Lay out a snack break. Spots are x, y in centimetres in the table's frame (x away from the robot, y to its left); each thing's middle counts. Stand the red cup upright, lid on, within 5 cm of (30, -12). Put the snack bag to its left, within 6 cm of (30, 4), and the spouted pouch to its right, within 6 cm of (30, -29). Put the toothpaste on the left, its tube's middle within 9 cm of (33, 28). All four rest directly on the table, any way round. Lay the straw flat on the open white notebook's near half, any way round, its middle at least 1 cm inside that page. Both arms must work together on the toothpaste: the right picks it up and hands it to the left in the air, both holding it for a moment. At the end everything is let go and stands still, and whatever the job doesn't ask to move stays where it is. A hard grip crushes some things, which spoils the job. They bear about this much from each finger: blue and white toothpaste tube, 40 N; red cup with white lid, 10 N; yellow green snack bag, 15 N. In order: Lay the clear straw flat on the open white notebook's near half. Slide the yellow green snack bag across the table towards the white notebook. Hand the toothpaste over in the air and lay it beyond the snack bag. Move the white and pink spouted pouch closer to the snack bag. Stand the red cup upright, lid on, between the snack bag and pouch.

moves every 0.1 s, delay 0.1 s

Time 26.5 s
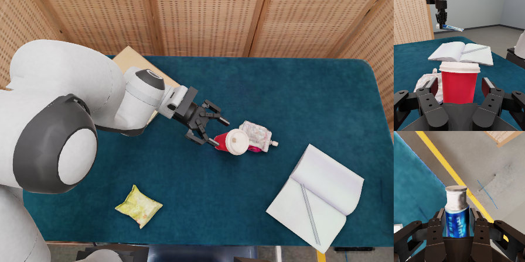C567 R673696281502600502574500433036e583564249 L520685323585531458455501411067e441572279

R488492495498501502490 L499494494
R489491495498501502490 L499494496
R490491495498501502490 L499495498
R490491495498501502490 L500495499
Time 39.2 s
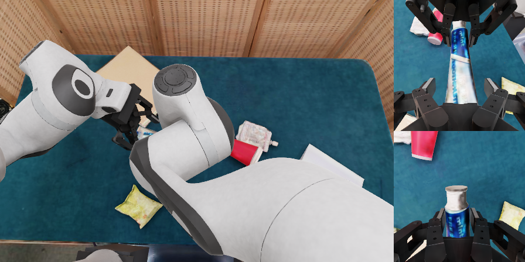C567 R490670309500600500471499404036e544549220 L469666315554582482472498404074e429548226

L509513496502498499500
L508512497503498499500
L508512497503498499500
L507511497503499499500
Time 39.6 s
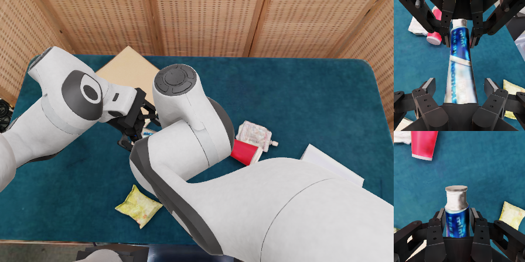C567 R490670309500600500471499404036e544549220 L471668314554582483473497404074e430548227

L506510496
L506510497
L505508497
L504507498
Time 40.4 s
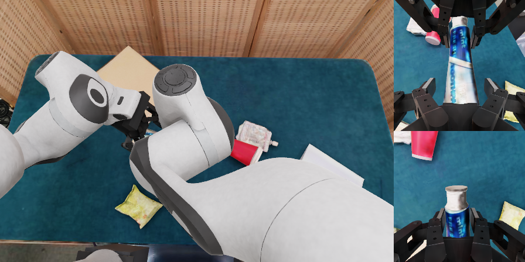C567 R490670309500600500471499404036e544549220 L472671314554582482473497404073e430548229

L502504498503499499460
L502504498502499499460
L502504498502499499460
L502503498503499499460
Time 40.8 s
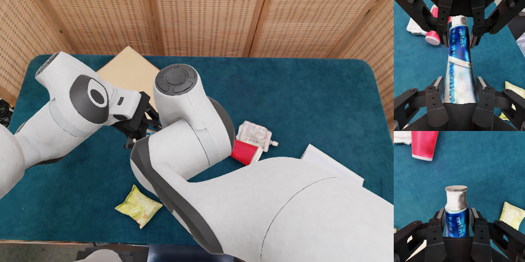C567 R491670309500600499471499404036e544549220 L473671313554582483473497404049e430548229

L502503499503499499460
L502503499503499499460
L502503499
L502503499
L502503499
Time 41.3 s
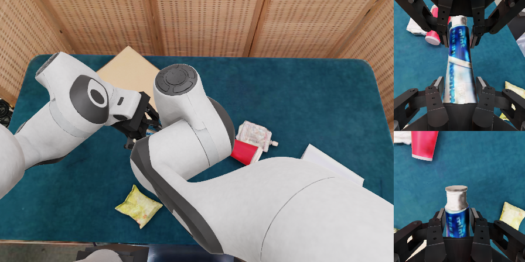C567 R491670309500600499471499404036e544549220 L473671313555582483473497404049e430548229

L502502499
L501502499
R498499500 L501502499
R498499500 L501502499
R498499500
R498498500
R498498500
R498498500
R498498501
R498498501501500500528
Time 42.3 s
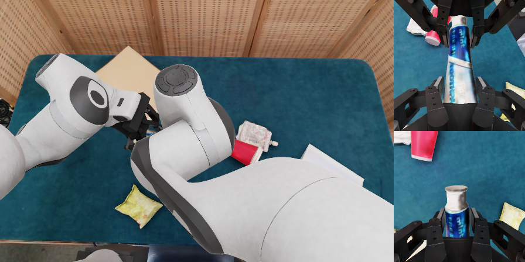C567 R491670309500600499471499404036e544549220 L473671313555582483473498404049e430548229

R498498501501500500528
R498498501501500500528
R500500499500501499520
R503503498500501499512 L500498499
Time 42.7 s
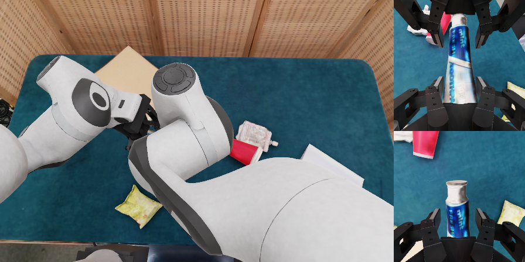C567 R489669309499600500472500404057e544549220 L473672313555582484474499404049e430548229

R505504497 L499496500
R505504498 L498496501
R505504498 L498496501
R505504498 L498496500
R505504498 L498495500
R505504498 L498495500
R505504498 L498495500
R505504498 L498495500
R510501496 L498495500
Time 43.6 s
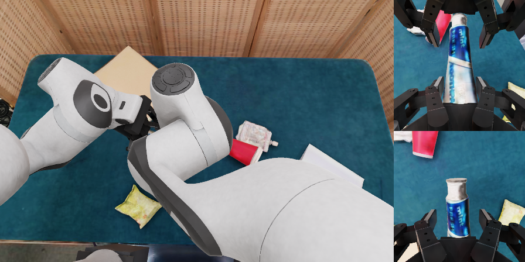C567 R489669309499600500471500404064e544549220 L473673313555582485474500404049e430548229

R515497496 L498496500
R527492495 L495496500
R538487494 L493497500
R547488497500499500478 L479500502499501500490
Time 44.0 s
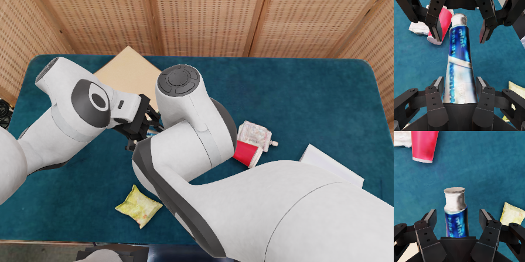C567 R493669309500600500470500405064e545549219 L473672314555582486474501403049e430548228

R552492499500498500478 L466502503499503500490
R546498503499498500482 L455506501498506500490
R539504505499498500491 L450509498498508500490
R532508507 L449513498497510500490
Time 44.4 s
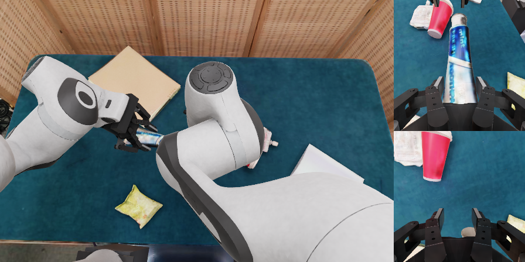C567 R506668310500600501469501405042e548548214 L464672315555582486473502404049e429548228

R521506506 L464511498497508500490
R520507509 L466515497496510500490
R520509512 L465517496496511500490
R524511514 L459520494496513500490
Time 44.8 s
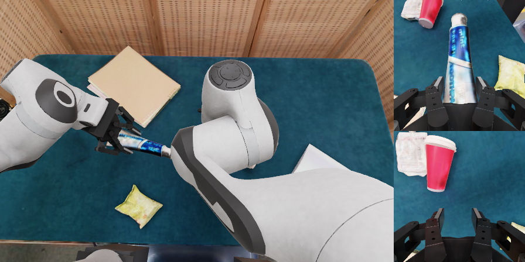C567 R513669311500600500468500405042e549548214 L452675313554583483466503406049e428548231

R521511513 L464518496496511500490
R523512514 L462519495496511500490
R524512515 L460520494496512500490
R526513516 L456521492496513500490
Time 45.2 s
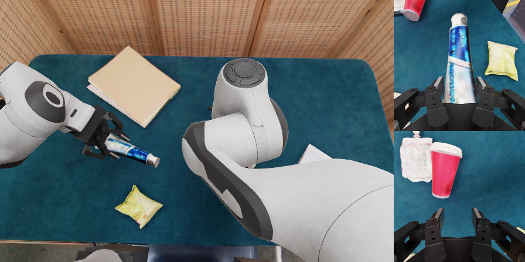C567 R519672313499600500468499405042e549548216 L442680310552583478458503409049e426549235

R522511514 L462518494496511500490
R523511515 L461518493496511500490
R524512516 L459518490496512500490
R526512518500497499500 L455519488496513500490
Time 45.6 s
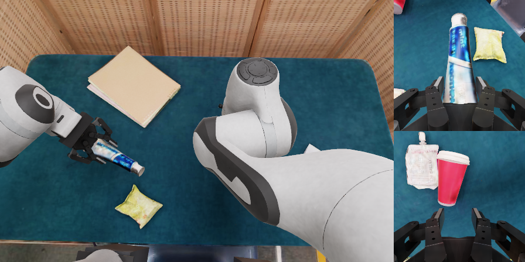C567 R525674316499600500468499405042e549548219 L431685307549583474449503414049e424550240

R523511516 L461516490495511500490
R523511517 L460516487495511500490
R523510519 L459516485495512500490
R525511521 L455517482496513500490
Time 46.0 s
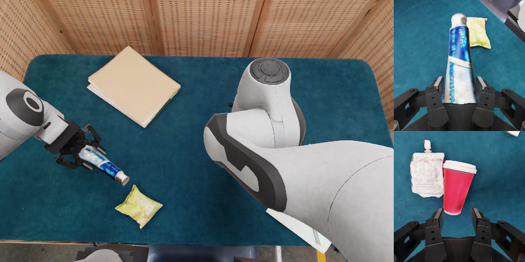C567 R532678319499600499467499405042e550549223 L420690303546583468440503420049e421551245

R522509519 L461514485496511500490
R523510520501497499500 L459515484495509500490
R524511520 L458515482495509500490
R526512521 L453516480495509500490
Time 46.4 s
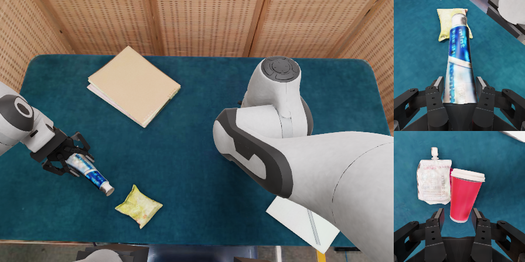C567 R537680322499600500467500406042e551549226 L410694298543583465433503426049e419552248

R523511519 L460514483496508500490
R522510518 L459515483496506501490
R519509517 L461514484496505501490
R518508517 L462514485496504501490
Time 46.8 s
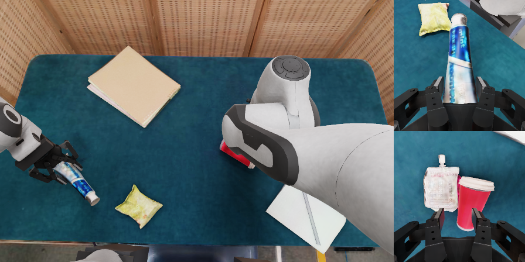C567 R542682324499600500467500406042e551550229 L401696293542583462430503429048e416553250

R517507516 L464514487496504501490
R515506514 L468513490497504502490
R512505513500497499500 L472512492497503502490
R510505511 L475511493497503502490
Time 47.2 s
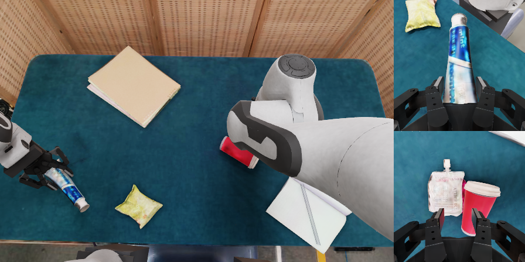C567 R546684326499600500467500406042e552551232 L394699289542582461429503430048e414554252

R509504511 L477510493497503502490
R509504510 L478509494496503502490
R509504510500497499500 L478508494496503502490
R509504510 L478508494497502502490
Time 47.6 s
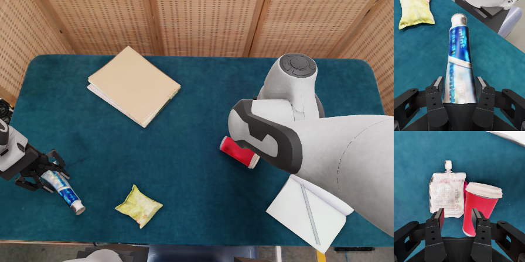C567 R546684327499600500467499406042e552551233 L391700288541582461429503430048e413555253

R508503510500497499500 L480508494497502502490
R508503510500497499500 L481507495497502501490
R507503509500497499500 L483507495496503501490
R507503509500497499500 L485506497496503502490
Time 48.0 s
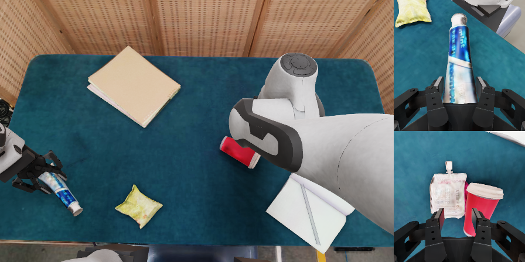C567 R547684327499600500467499406042e552551233 L389701287542582462429503430048e412556253

R507502508500497499500 L486506497496503502490
R507502508500497499500 L487505497496502502490
R507502508500497499500 L487505497497502502490
R507502508500497499500 L487505497497502502490
R507502508500497499500 L487505497497502502490
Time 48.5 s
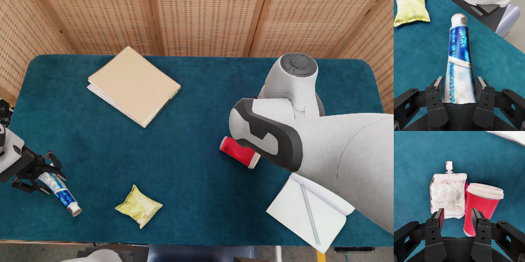C567 R547685327499600500467499406042e552551234 L388701287541582461429503430048e412556254

R506502507 L487505497497502502490
R504502505 L487505497497502502490
R501502503 L489505498497502501490
L493504500497501501490
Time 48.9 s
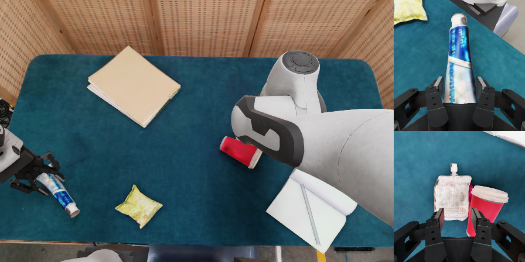C567 R549685329500600500469500405042e552552235 L387701286540582460428502431048e412556254

L497503500
hold
R499499499
R499498499
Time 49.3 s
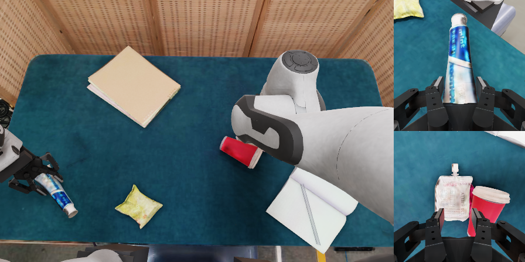C567 R549685329500600500469500405042e552552236 L385703286540582459428500431048e411557256

R499498499 L501498501
R499499499 L501498501
R499499498 L501498500
R499499498 L502498500
R499499498 L502499500
R499499498 L502499500
R499499498 L502499500
R499499498 L502499500
R499499498 L502498500
R499499498 L502498500
R499499498 L502498500
R499499498 L502498499
R500499498 L502498499
R500499498 L502499499
R500499498
R500499498
R503501498 L501501499
R507504497 L501503499
R516512495 L501508500
R526519494 L501513500
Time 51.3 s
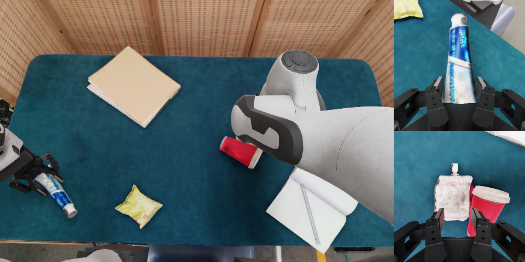C567 R550686329500600499469499405042e553552236 L385703286539582458427500431048e411558257

R534527493 L500517501
R539533494 L500521503
R532529496 L500519504
R529529497 L502516505
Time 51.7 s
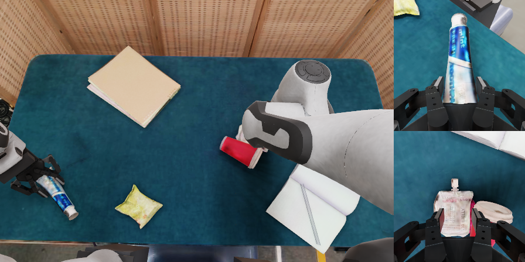C567 R558691326500600499469499405042e554553238 L385706285539581456427498432048e410559260

R527528498 L503514507
R521528499 L503510508503500499490
R517528500 L503507508504500499490
R510529501 L503505507504499499490
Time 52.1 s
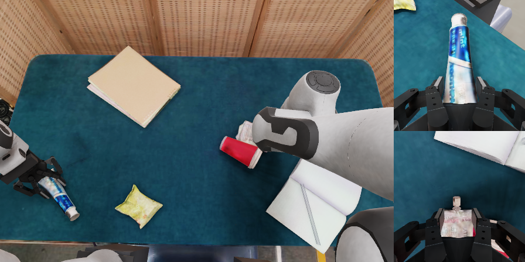C567 R566698325501600499469499405042e556555243 L384709284538581455427497432048e409561262

R505530502 L503504507504499499490
R502529503 L503504506504499499517
R502528503 L503504506504499499517
R501523504 L503500506504499499517
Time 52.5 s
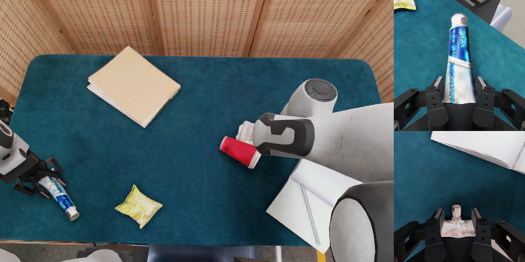C567 R567706324501600499470499405042e557557249 L384709285538581455427497432053e409561263

R501518504 L503496506504499499512
R501512505 L506483508504499499500
R501508506 L509471509503499499500
R501505507 L517460512503499499519
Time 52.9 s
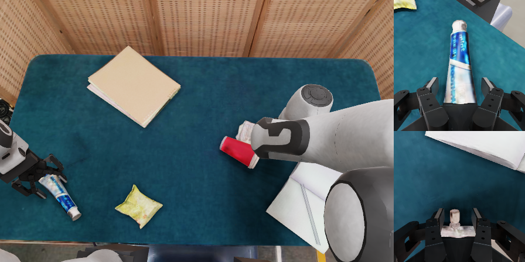C567 R567710324501600499470499405042e557559252 L384708286539581456427498432066e410560262

R501505507 L522453514503499500519
R501505506 L524453513503499501517
R501504505501501501460 L530458514503498501508
R501504504501501501460 L537465514502497501500
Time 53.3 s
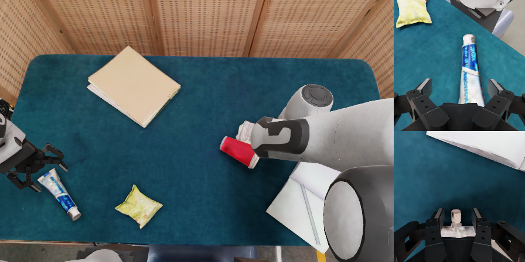C567 R567710324501600499470500405040e557559252 L389697290540581457427499432085e413556255

R501504504501501501461 L542470513502497501500
R501504503500501501471 L548480513502496501500
R501504503500501501480 L552486514503495501500
R501504503500501501486 L554491514503494501500
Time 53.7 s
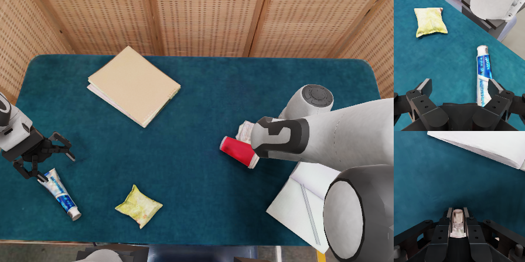C567 R568710325501600500470500405014e557559252 L398689296538582457428498431085e417553249

R501504503500501501486 L543494509503495500500
R501504503500501501486 L542496509504494500500
R501504503 L543498510504494501500
R501504503 L547499513505493501500
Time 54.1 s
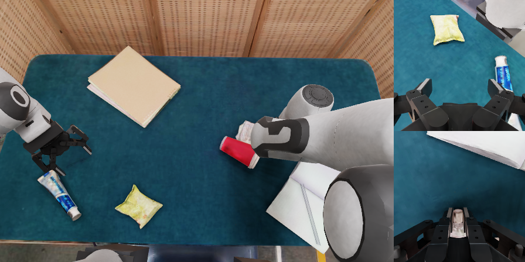C567 R568710325500600500469500405014e557559252 L411687300539582458429497429085e420552247

R501504503 L540499511504494501500
R501503503 L541499511504494502500
R501503503 L542499512504494502500
R501502503 L546499514505493502500
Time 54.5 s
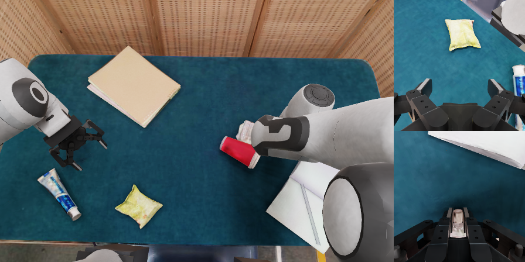C567 R568710325500600500469500405014e557560253 L423687305540582459432497427085e423552247

R501502503 L539499511505494501500
R502502504 L540499511505494501500
R503502504 L541499511504494501500
R504501505 L544499513504493502500
